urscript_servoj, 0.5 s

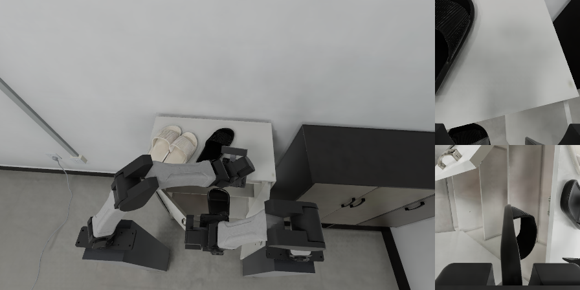R joints 91 105 48 -28 42 -2, 109 -84 33, 66 8 -75, 75 -2 66, 8. L joints -66 128 94 -25 -22 -50, 244 -126 55, 54 -28 -79, -21 -96 20, 48. Camera -112 -47 908, 52 1 -85, 5 -100 2
servoj([1.5909, 1.8307, 0.8416, -0.4829, 0.7253, -0.0285]) # right
rq_move(227) # right
servoj([-1.1456, 2.2271, 1.6376, -0.4344, -0.3913, -0.8790]) # left
rq_move(91) # left

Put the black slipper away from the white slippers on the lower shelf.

servoj([1.4433, 2.2371, 0.7851, -0.1438, 0.7311, -0.1917]) # right
rq_move(255) # right
servoj([-1.0810, 2.1027, 1.2540, 0.1583, -0.4351, -0.4809]) # left
rq_move(90) # left
